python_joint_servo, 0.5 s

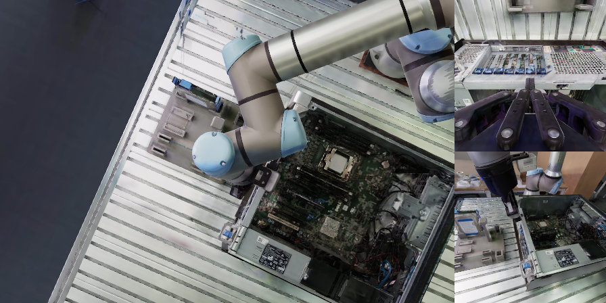R joints 42 -82 100 -94 -78 43, 454 -218 208, 1 32 -95, -100 3 0, 0. Camera 481 -278 1494, -4 -2 -100, -40 92 0
arm.servo_j([0.735, -1.438, 1.742, -1.646, -1.357, 0.753])
arm.gripper.move(0.000)

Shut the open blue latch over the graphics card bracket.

arm.servo_j([0.720, -1.401, 1.771, -1.691, -1.346, 0.734])
